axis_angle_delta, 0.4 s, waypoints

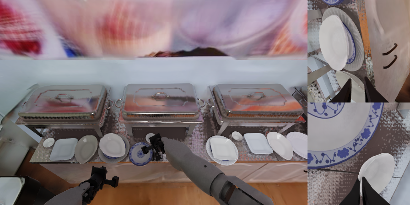R 628 59 54, 50 31 -81, 70 40 59, 3. L 432 331 112, 68 -4 -74, -72 17 -67, 18. Base. Camera 159 62 980, 66 -1 -75, 0 -100 0

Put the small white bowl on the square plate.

right position: -1.5 -5.5 4.1; rotation: 0.18 0.33 -0.93 2.4; gripper: 0.0
left position: 0.0 0.0 0.0; rotation: 0.39 0.60 -0.69 0.1; gripper: 1.9
base: 0.0 0.0 0.0
